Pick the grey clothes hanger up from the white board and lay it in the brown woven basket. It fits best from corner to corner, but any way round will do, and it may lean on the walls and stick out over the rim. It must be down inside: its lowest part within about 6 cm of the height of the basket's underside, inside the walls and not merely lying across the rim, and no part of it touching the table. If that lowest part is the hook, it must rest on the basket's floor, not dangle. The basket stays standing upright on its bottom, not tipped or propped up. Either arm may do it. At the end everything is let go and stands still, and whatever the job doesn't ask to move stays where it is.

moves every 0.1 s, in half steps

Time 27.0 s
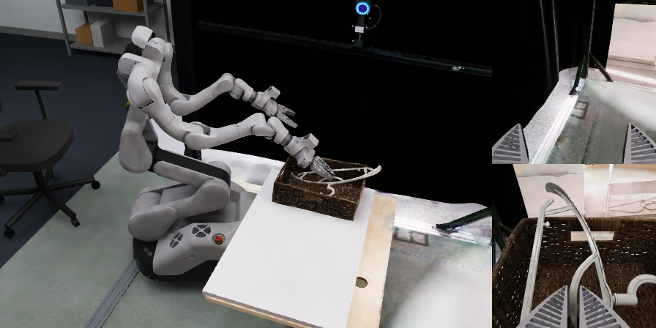C534 R594793657578558476466506406010e444746681 L563787774585552499499499400118e414765787 E500530

hold
hold
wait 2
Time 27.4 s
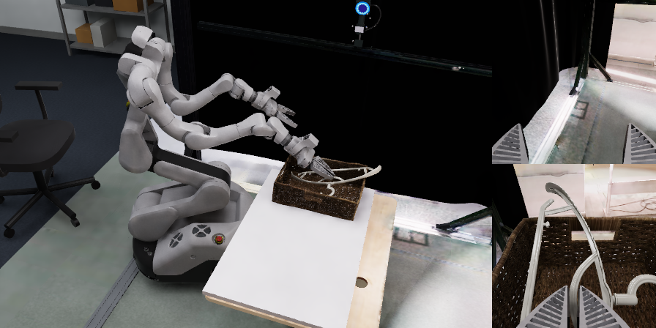C534 R594793658578558476466507406010e444746681 L563787774585552499499499400118e414765787 E500530

R500500500500500500526
R500500500500500500526
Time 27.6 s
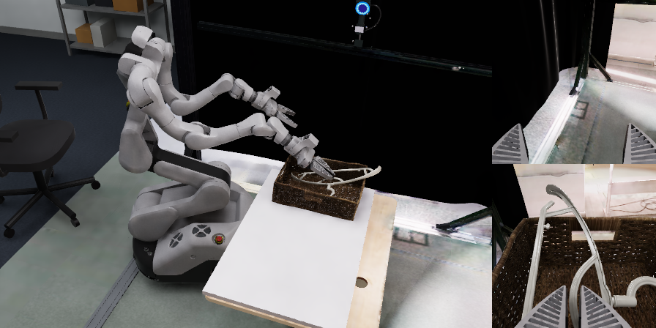C534 R594793658578558476466507406023e444746681 L563787774585552499499499400118e414765787 E500530

R500500500500500500520
hold
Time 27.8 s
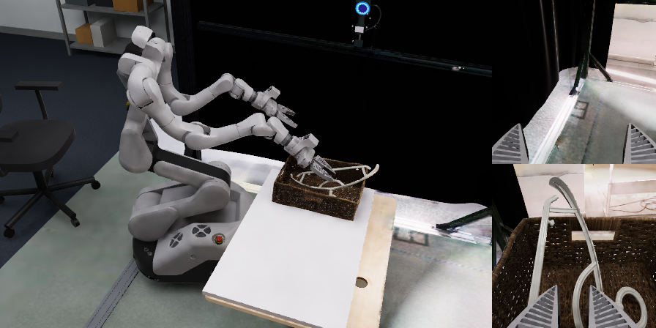C534 R594793658578558476466507406033e444746681 L563787774585552499499499400118e414765787 E500530

hold
hold
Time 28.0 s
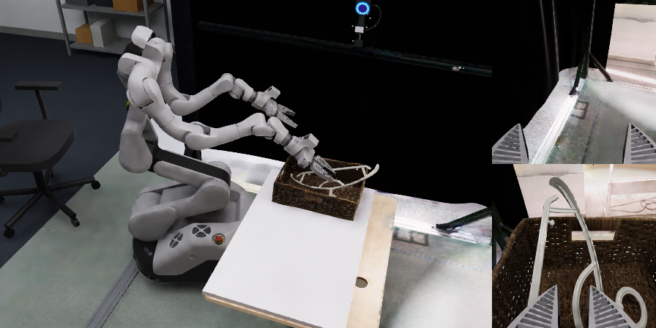C534 R594793658578558476466507406033e444747681 L563787774585552499499499400118e414765787 E500530

hold
R476464500
R450428500
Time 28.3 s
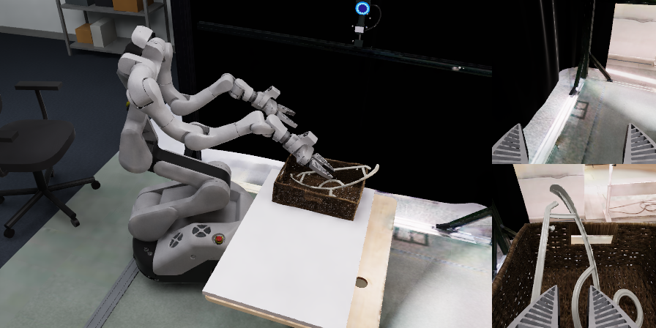C534 R591787658578557476466507406033e443747682 L563787774585552499499499400118e414765787 E500530

R442416487
R446418471
